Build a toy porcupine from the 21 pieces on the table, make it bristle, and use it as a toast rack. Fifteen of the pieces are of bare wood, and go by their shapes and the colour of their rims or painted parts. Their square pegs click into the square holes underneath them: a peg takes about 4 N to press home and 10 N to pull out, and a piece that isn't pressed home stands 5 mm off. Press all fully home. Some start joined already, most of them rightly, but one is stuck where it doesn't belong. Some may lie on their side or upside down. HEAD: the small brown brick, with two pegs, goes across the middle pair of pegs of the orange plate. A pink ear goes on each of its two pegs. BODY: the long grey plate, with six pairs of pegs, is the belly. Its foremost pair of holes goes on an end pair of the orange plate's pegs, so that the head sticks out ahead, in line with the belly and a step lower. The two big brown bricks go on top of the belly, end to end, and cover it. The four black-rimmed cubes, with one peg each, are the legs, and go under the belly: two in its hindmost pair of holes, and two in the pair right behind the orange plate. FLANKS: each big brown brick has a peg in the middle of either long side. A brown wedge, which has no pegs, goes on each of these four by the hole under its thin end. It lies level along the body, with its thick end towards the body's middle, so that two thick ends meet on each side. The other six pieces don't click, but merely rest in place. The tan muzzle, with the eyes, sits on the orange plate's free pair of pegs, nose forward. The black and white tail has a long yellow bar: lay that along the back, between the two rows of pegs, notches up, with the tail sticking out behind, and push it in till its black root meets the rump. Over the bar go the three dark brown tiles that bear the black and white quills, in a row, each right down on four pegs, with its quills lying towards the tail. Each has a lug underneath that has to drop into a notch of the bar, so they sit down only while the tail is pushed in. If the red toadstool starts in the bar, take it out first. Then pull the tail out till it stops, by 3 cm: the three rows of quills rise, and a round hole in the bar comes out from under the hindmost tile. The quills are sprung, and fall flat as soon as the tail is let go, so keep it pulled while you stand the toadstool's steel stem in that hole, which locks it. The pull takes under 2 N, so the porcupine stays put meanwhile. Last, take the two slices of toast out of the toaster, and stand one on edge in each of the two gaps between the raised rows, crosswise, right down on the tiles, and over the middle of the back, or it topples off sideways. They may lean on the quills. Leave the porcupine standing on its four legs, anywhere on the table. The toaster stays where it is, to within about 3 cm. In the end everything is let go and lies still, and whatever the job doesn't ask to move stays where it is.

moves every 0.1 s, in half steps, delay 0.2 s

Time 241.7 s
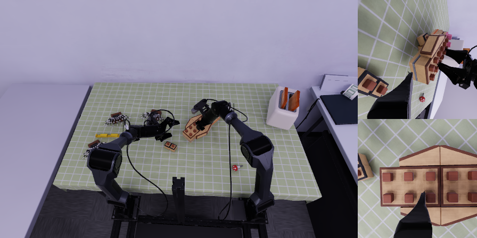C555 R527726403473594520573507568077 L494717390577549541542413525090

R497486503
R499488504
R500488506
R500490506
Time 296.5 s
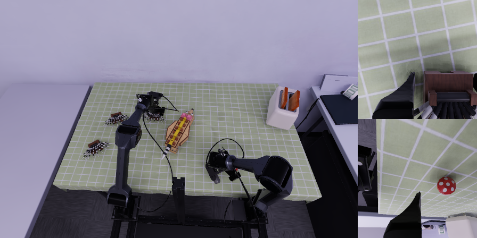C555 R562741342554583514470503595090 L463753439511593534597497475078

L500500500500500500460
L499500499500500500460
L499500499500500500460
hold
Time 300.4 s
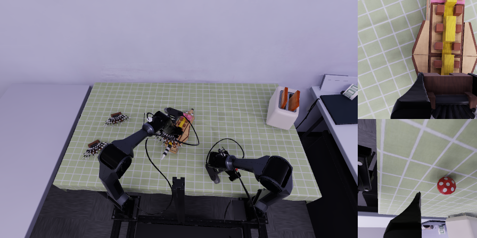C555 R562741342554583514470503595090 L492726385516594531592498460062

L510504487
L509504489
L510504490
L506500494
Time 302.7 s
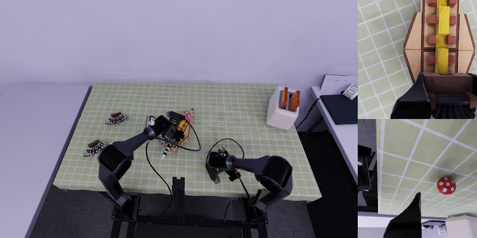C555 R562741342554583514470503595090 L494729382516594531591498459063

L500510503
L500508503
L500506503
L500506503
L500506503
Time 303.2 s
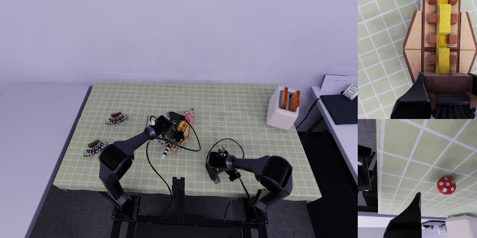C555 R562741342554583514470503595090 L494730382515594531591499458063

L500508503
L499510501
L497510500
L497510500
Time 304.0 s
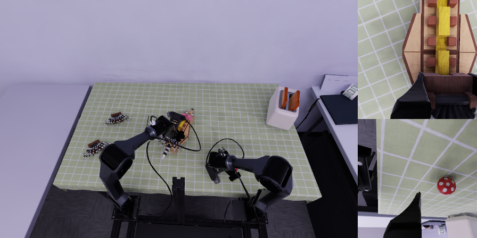C555 R562741342554583514470503595090 L494730382516593532591499458063

L497516500
L497516500
L497518500
L497516500
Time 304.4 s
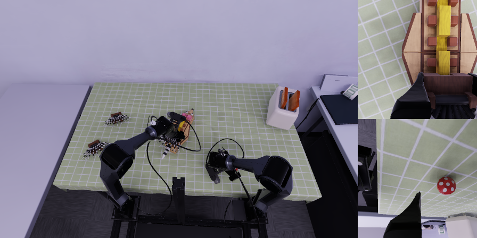C555 R562741342554583514470503595090 L495731382516593532591499458063

L497516500
L497516500
L497514500
L497516500
L497514500
L497514500
L497514500
L494516494496498501490
L492516486493498504490
L490522484493498504490
L490528484491498506490
L489532483491498506490
L489532483491498506490
L489524483491498506490
L490520484491498506490
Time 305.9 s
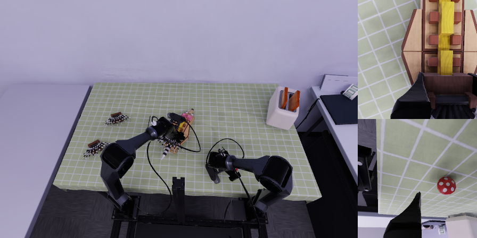C555 R562741342554583514470503595090 L494733382515594531591499458063

L492514486493500504490
L495508489496500501490
L496504493
L497500494499498501490
L497500494
L497500494
L497502494
L497502494
L497500494
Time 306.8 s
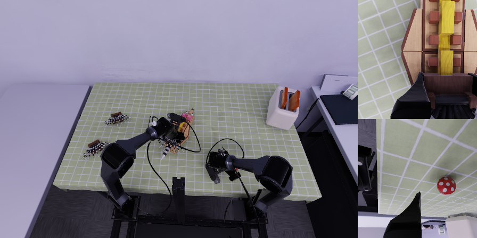C555 R562741342554583514470503595090 L494734382515594531591499458063

L499502493
L497502494
L497500494
L497500494
L497502494
L497502494
L497500494
L499500496
hold
L500500497499500499515
L500500497499500499515
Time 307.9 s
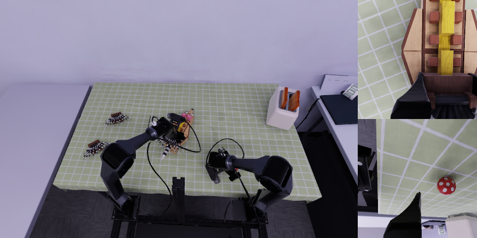C555 R562741342554583514470503595090 L494734382515594531591499458063

L500500497500500500513
hold
hold
hold
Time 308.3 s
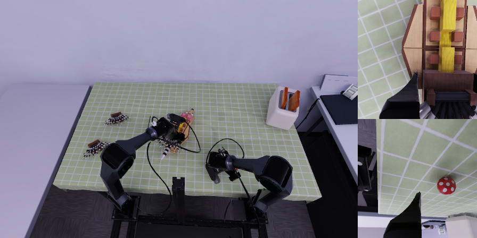C555 R562741342554583514470503595090 L494734381514594530591500458076

hold
L500488500
L500476497
L494452491
L490430487
L479428515503494500509
L471434542504490499509
L461450566504484499500
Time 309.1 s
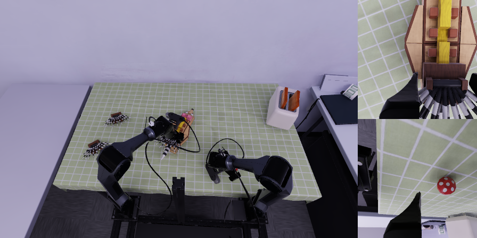C555 R562741342554583514470503595090 L492727379513594530591500459078

L451460576501480499500
L448474576500480500500
L444484574499480499500
L442490573499480499500
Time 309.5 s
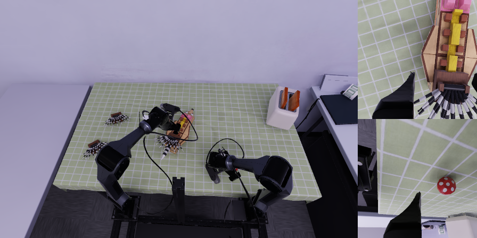C555 R562741342554583514470503595090 L487719388512594533594500467084

L440492573500480500500
L437496570500480500500
L433498568500480500500
L430502565499480499500
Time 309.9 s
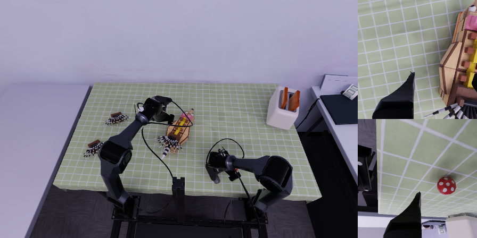C555 R562741342554583514470503595090 L478717400508594534598499478084

L428502564499482499500
L427506560500482500500
L424506557500482500500
L423508556500482500500
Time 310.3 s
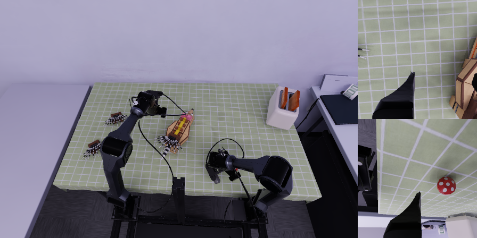C555 R562741342554583514470503595090 L467718410504594533599499490084

L420510553500482500500
L419512548499482499500
L419514546500482497500
L416516543500482497500
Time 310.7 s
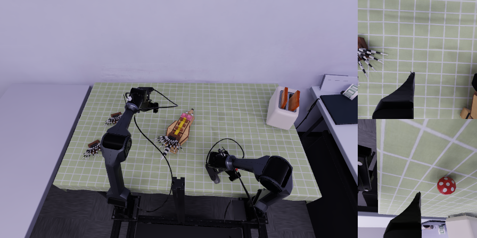C555 R562741342554583514470503595090 L455720418501594533600499500084

L415516541500484500500
L415518538500484500500
L413520534500484500500
L412522530500484500500
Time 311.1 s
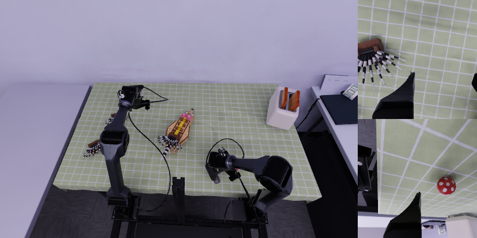C555 R562741342554583514470503595090 L442723425498595532599498510084

L412524527500484500500
L412526524500484500500
L412528524500484497500
L412530521500486497500
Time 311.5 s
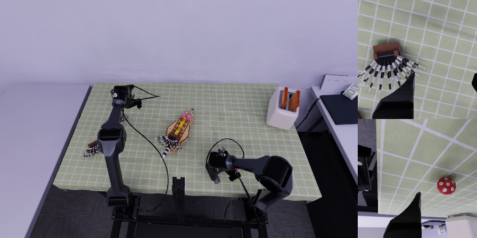C555 R562741342554583514470503595090 L427728429495595531598499521084

L412532519501486499500
L439520512500490500500
L445520512501492501500
L449520513503494500500
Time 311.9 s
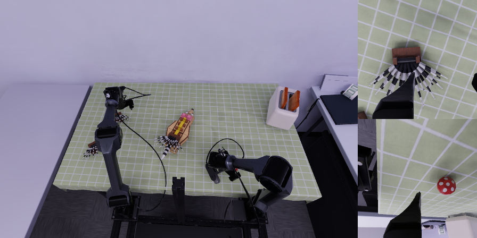C555 R562741342554583514470503595090 L416733431494596528596498528084

L448520512503494500500
L456514512503494500500
L462512512504496501500
L467510512504496501500
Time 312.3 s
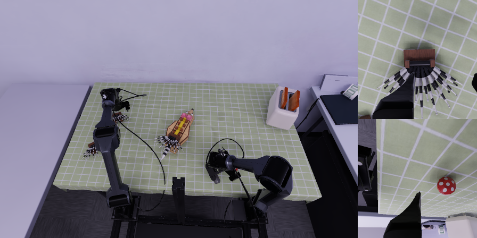C555 R562741342554583514470503595090 L409737431493596526595498532084

L469512511
L470512509
L472510511504498501500
L473512510
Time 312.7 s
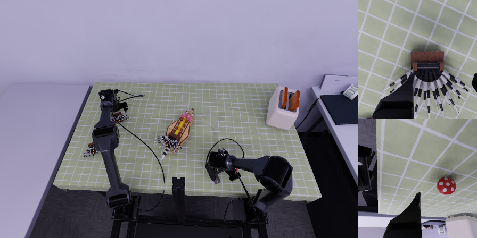C555 R562741342554583514470503595090 L406739431493596526594498534084

L473514507503498500500
L472512508
L476506510
L483504508
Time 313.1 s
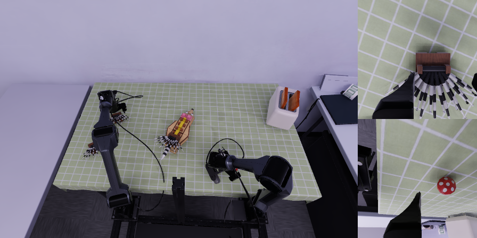C555 R562741342554583514470503595090 L404741431492596525594498534084

L486502508
L487500510
L489500508
L489500508
L489500508
L491498506
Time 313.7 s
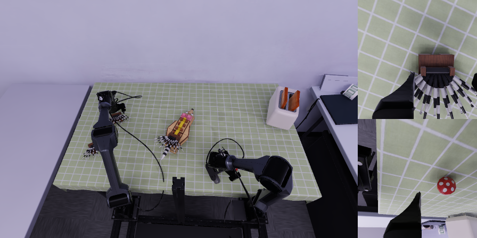C555 R562741342554583514470503595090 L402742432492596526594498535084

L496498504
L499496504
L500498503
hold
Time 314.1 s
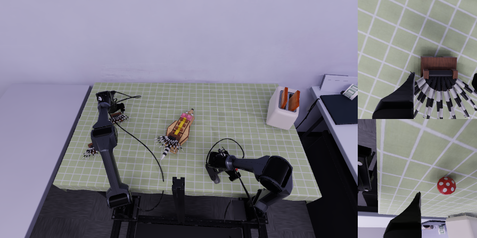C555 R562741342554583514470503595090 L401742432492596527594498535084

hold
hold
L500512503499498499500
L500524506
L497534508
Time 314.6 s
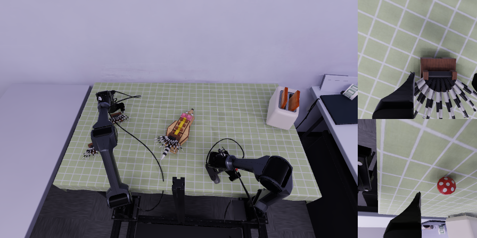C555 R562741342554583514470503595090 L401742433492596527594498535084

L497534508
L497530511
L497524508
L498516507
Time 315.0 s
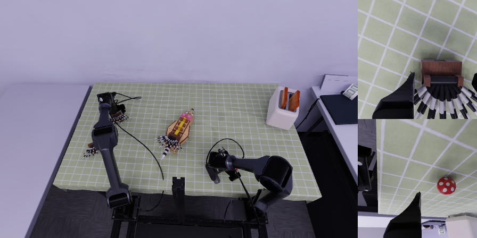C555 R562741342554583514470503595090 L401747433492596526594498535084

L498514507
L498514507
L498514507
L499512504
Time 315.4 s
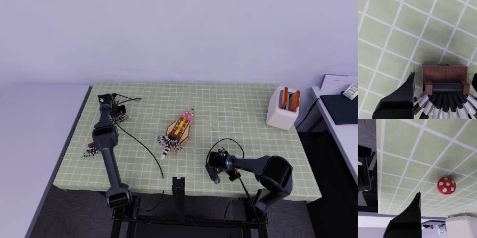C555 R562741342554583514470503595090 L401751434492596526594498535084

L499510504
L500506503
L500504503
hold
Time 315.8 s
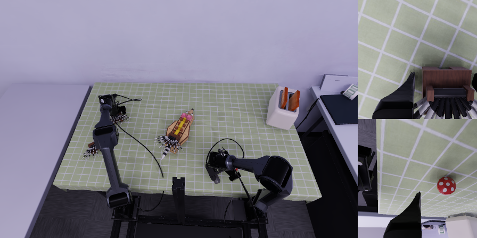C555 R562741342554583514470503595090 L400753435492596527594498535084

hold
hold
hold
L500500500500500500460
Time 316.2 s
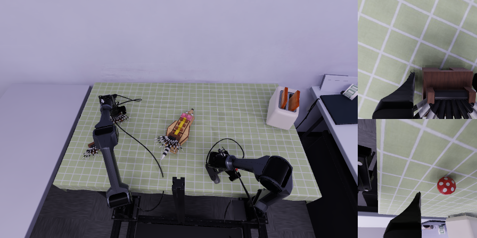C555 R562741342554583514470503595090 L400753435492596526594498535084

L500500500500500500460
L500500500500500500460
L501500499500500500460
L501500499500500500460
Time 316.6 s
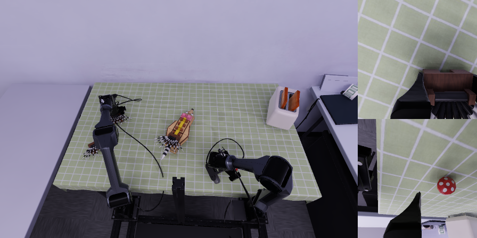C555 R562741342554583514470503595090 L400753435492596527594498535063

L501500499500500500460
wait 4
L500486500
L500472500
L518454493500506500490
L538438488500510500490
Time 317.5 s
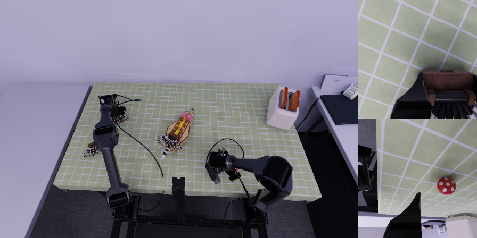C555 R562741342554583514470503595090 L400753435492596527594498535063

L557432481500514500490
L574440476499518501490
L581452471497520500490
L582460470497520500490
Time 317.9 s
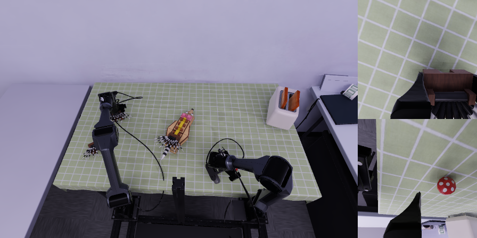C555 R562741342554583514470503595090 L404744434493596528595497532063

L580462470497520500490
L580462470499520501490
L581464471499520501490
L582466470499520501490
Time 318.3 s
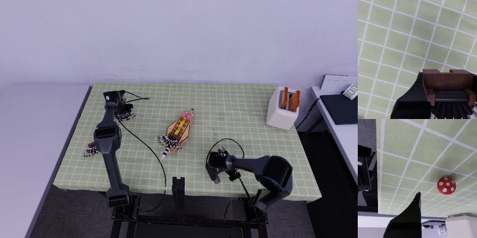C555 R562741342554583514470503595090 L417738429496596528597498523063

L581468471499520501490
L580470470499520501490
L580472467499520501490
L581474466499518501490
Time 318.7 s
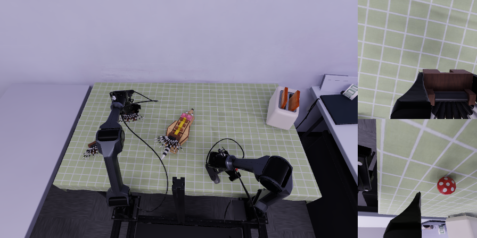C555 R562741342554583514470503595090 L431733425499596529599497513063

L580476467497518503490
L580476467497518503490
L578478466497518503490
L575480463497518503490
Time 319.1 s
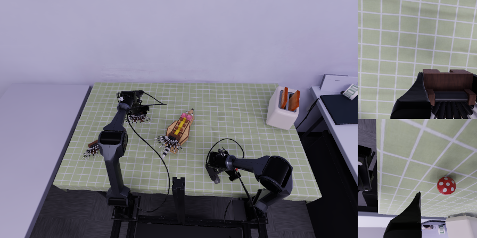C555 R562741342554583514470503595090 L444730420502596529600497502063

L577482461497518503490
L578482463497518503490
L578484463497518503490
L577484464497518503490
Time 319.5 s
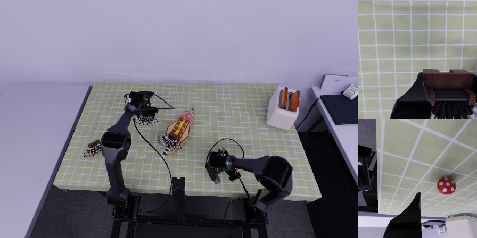C555 R562741342554583514470503595090 L458727415505596529600497492063

L575488463497518503490
L575488463497518503490
L575490463497518503490
L575492463497518503490
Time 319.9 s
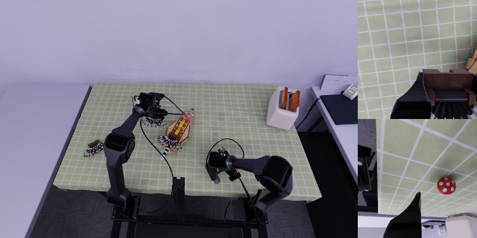C555 R562741342554583514470503595090 L471725410508596528598497482063

L577492464499518504490
L575494466500518503490
L551492478500512503490
L546498481500512503490
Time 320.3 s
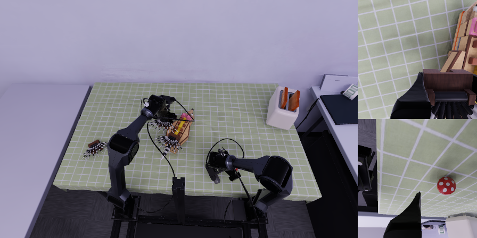C555 R562741342554583514470503595090 L484725403511596526596497472063

L543500484500512503490
L544504482500512503490
L533504488500508503490
L526506492500506503490
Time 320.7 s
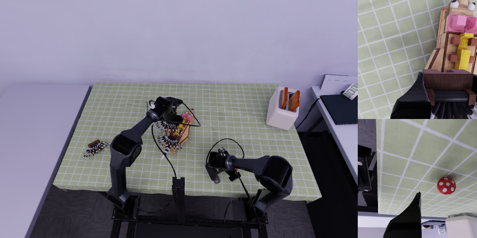C555 R562741342554583514470503595090 L492725400512596525594497466063

L523506495501506501490
L523506495501506501490
L521506496503506503490
L520508495501506501490
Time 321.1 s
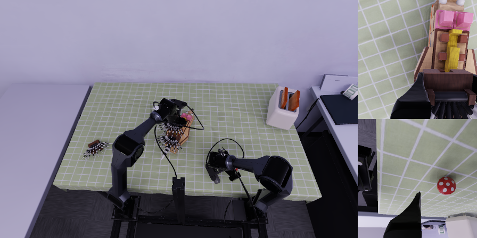C555 R562741342554583514470503595090 L496726397513596524593497463063

L518510496501506501490
L517510495501506501490
L516512493500506503490
L511510495
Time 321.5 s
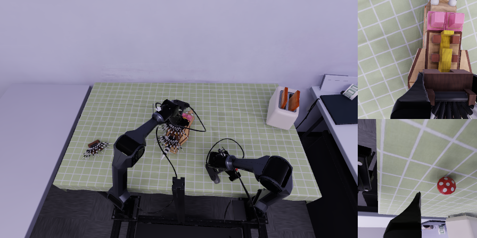C555 R562741342554583514470503595090 L499727397514596524592497460063

L506508497
L503506500
hold
hold
